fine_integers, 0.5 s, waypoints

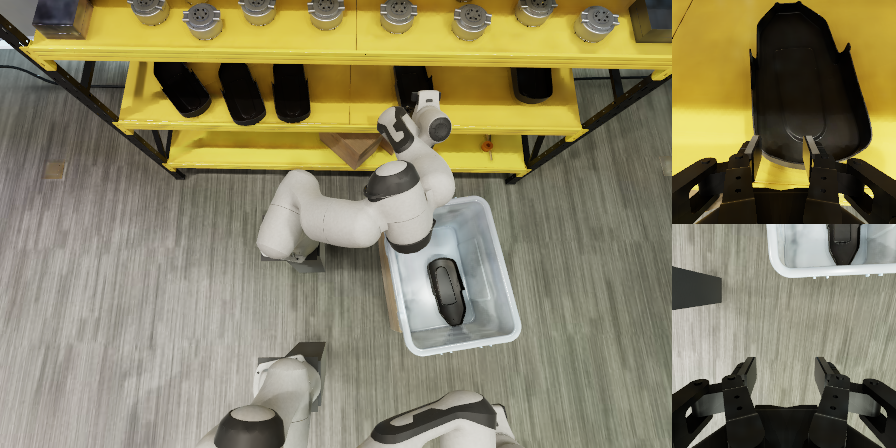R 444 -294 690, -1 0 -100, 100 10 -1, 50. L 429 710 506, -2 67 -75, 100 1 -1, 36. Camera 125 4 1648, 0 23 -97, 100 -2 0
44448,-29407,69025,-21084,-23196,7,5007,42866,70981,50590,-17833,-18005,-6665,3558

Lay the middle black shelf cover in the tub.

44440,-29413,69022,-21087,-23206,5,5029,40609,72297,50183,-16629,-18599,-6624,3571
